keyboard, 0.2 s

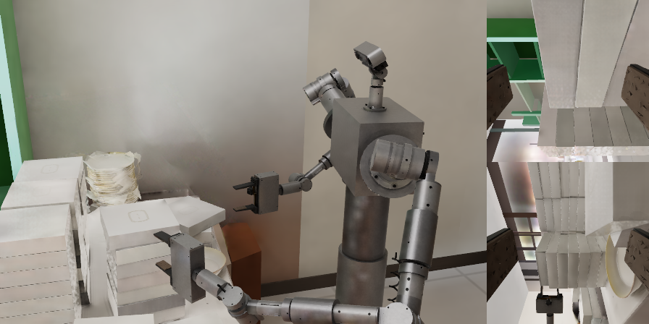R -21 821 1859, -90 0 -44, 0 100 0, 78. L -215 713 1280, -66 1 75, 1 100 0, 78. Base. Camera 990, 0 34 94, 100 0 0

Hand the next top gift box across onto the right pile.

R> a1 r1 s6 l1 x1 L> x1
